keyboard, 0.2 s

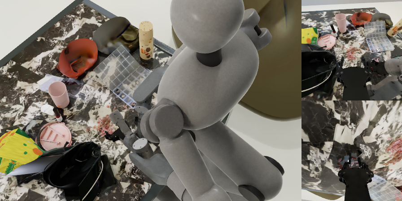R -28 1642 728, -1 100 0, -98 -1 19, 28. L -150 1512 662, -50 60 63, 78 -1 63, 69. Camera 1665, 0 89 46, 100 0 0

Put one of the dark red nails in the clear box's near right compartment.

R> d1 f6 e2
